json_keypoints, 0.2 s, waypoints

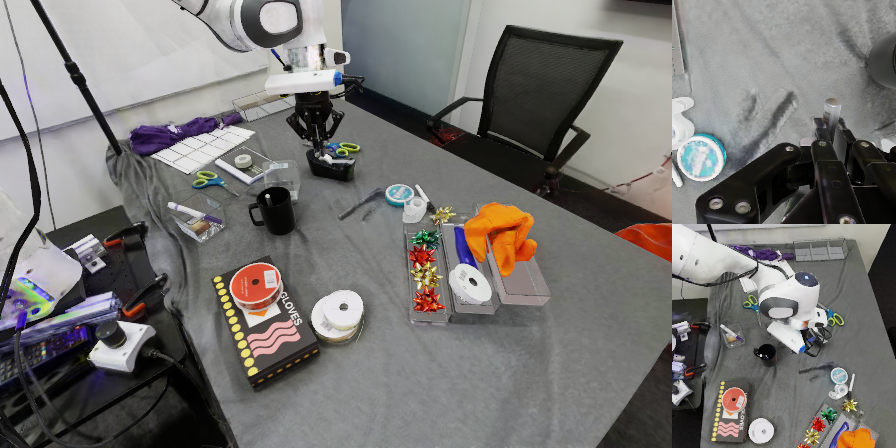R 617 -133 204, -7 -20 -98, -67 74 -10, 10. Camera 261 -728 607, 40 62 -68, 81 -59 -6
{"arm": {"points": [625.1, -108.9, 320.9, 627.0, -143.8, 205.1, 606.7, -121.3, 202.0]}}

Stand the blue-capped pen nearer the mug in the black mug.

{"arm": {"points": [605.9, -72.0, 343.6, 590.1, -136.6, 243.2, 573.9, -125.1, 240.4]}}
